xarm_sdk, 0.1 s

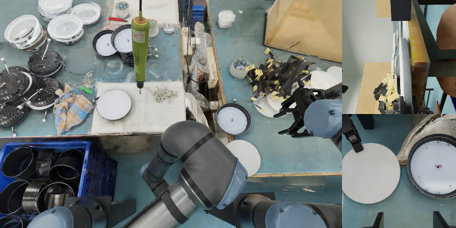R 297 -379 155, 0 31 -95, 100 0 0, 60. L 180 -228 -8, 47 -88 0, 0 0 -100, 9. Camera 86 14 718, 41 -2 -91, -2 -100 1
right.set_servo_cartesian([296.6, -379.2, 155.3, -179.9, -17.9, 89.8])
right.set_gripper_position(579)
left.set_servo_cartesian([180.4, -228.4, -7.9, -90.0, 0.1, -152.0])
left.set_gripper_position(92)

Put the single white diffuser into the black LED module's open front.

right.set_servo_cartesian([296.4, -379.2, 155.1, -180.0, -17.9, 89.8])
left.set_servo_cartesian([181.0, -229.1, -3.2, -90.0, 0.1, -152.0])
left.set_gripper_position(0)
